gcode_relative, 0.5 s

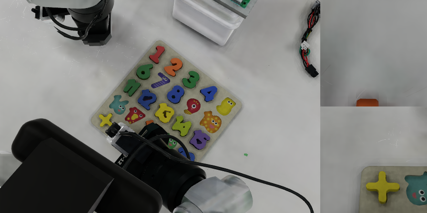R 176 57 30, 10 81 -58, 99 -12 1, 0. L 352 234 16, 0 0 -100, 84 55 0, 57. Camera 148 -45 826, 15 10 -98, 54 -84 0

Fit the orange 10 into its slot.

T1 G91 G1 X0.1 Y0.0 Z-1.9 A-0.1 B-0.2 C0.0 S0.0
T2 G91 G1 X0.2 Y-0.7 Z0.0 A0.0 B0.0 C0.0 S31.0
